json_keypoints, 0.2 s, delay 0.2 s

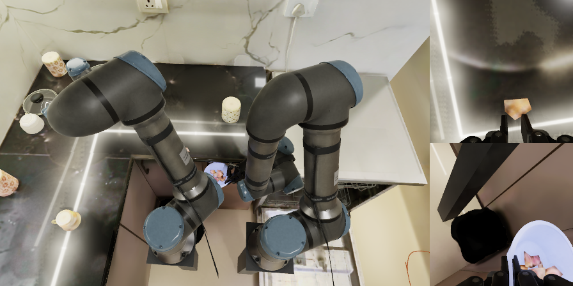R 258 -18 -58, -18 61 -77, 43 76 49, 7. L 504 536 12, 0 0 -100, -99 11 0, 18. Camera -145 17 977, 49 3 -87, 6 -100 1
{"right": {"points": [280.5, -91.3, 34.6, 252.7, -28.8, -64.9, 264.3, -8.1, -51.4]}, "left": {"points": [504.5, 536.2, 132.4, 485.3, 538.2, 12.4, 523.4, 534.1, 12.4]}}

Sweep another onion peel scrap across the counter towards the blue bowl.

{"right": {"points": [280.5, -91.4, 34.7, 254.2, -26.2, -63.1, 262.8, -11.0, -53.2]}, "left": {"points": [486.9, 380.1, 133.1, 467.4, 382.6, 13.1, 505.9, 377.8, 13.0]}}
